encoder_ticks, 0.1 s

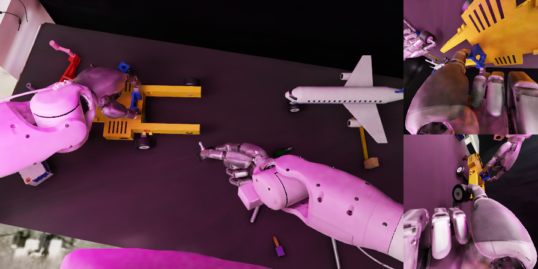R joints 76 -40 -22 96 4 -22 -15, 397 13 78, -6 96 -27, -31 24 92, 43, tips -51 -71 200, -49 -125 200, -26 -78 97, -6 -81 91, 13 -87 80. L joints 89 -60 -23 100 -78 -6 -25, 484 207 125, 5 -27 -96, 97 25 -2, 42, tips -52 73 194, -54 126 195, -28 80 95, -9 83 91, 11 89 80. Camera 220 2 802, 30 5 -95, 16 -99 0
2911,1590,1797,3143,2095,1798,1882,43,-51,-71,200,-49,-125,200,-26,-78,97,-6,-81,91,13,-87,80,3064,1362,1781,3184,1166,1977,1759,42,-52,73,194,-54,126,195,-28,80,95,-9,83,91,11,89,80

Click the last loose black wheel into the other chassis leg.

2839,1591,1861,3150,2214,1763,1925,0,-51,-71,200,-49,-125,200,-26,-78,97,-6,-81,91,13,-87,80,3047,1401,1786,3170,1192,1963,1710,0,-53,73,195,-54,127,195,-28,80,95,-9,83,91,11,89,80
